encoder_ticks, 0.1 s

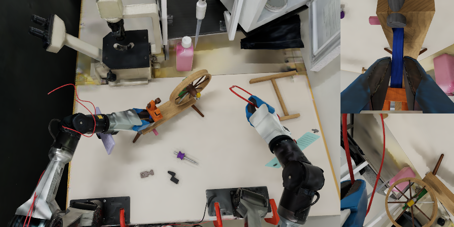R joints -23 46 -59 20 60 -122, 295 -296 289, 76 -3 -64, -51 57 -64, 1. L joints -10 81 -61 -35 56 23, 317 41 156, 24 -60 -77, 90 44 -6, 16. Camera 46 -24 984, 32 -1 -95, -7 -100 -1
1788,2567,1380,2271,2728,657,1,1937,2974,1348,1654,2690,2309,16

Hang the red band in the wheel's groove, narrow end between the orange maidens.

1873,2533,1383,2269,2751,567,1,1937,2974,1348,1654,2690,2309,0
